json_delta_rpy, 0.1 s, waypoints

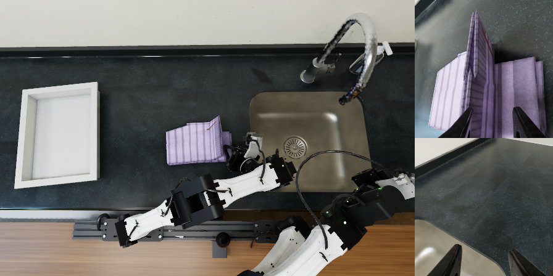R 163 -493 223, 52 -78 -35, -83 -55 -1, 33. L 268 -71 76, 66 52 -55, 3 -74 -67, 34. Camera 93 -20 915, 24 3 -97, 1 -100 -3

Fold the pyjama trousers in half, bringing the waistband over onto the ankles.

{"right": {"position": {"x": -1.1, "y": -0.2, "z": -0.5}, "rotation": {"roll": -0.1, "pitch": 0.5, "yaw": 0.5}, "grip": 0.34}, "left": {"position": {"x": 4.5, "y": -0.2, "z": 6.7}, "rotation": {"roll": 0.4, "pitch": -1.7, "yaw": -0.6}, "grip": 0.34}}
